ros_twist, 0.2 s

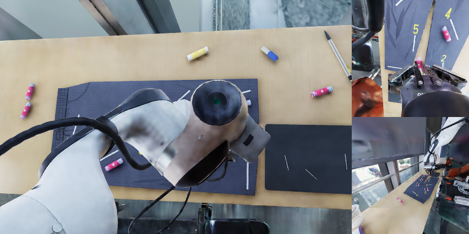R 548 -170 54, -2 -2 -100, 99 16 -3, 13. Camera 454 -191 850, 17 18 -97, 5 -98 -17

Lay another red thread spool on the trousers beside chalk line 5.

twist: {linear: {x: -0.093, y: 0.118, z: -0.054}, angular: {x: -0.03, y: -0.02, z: -0.15}}
gripper: {position: 0.000}
